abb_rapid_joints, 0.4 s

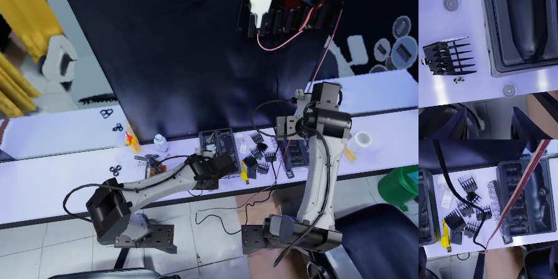R joints -13 78 97 -84 -6 -12, 277 -273 298, 45 1 -89, 2 -100 0, 98. L joints -59 86 62 -60 -15 -58, 179 16 99, 27 4 -96, 0 -100 -4, 36. Camera -110 -19 984, 46 1 -89, 0 -100 -1
T_ROB_R: MoveAbsJ [-12.6,77.6,97.4,-83.6,-6.3,-12.2], vmax, fine, tool0;
T_ROB_R: g_MoveTo 98.2;
T_ROB_L: MoveAbsJ [-58.9,86.0,61.8,-59.6,-14.7,-57.8], vmax, fine, tool0;
T_ROB_L: g_MoveTo 35.6;

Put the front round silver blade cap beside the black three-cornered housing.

T_ROB_L: MoveAbsJ [-62.9,90.4,57.3,-51.6,-16.1,-67.2], vmax, fine, tool0;
T_ROB_L: g_MoveTo 35.1;
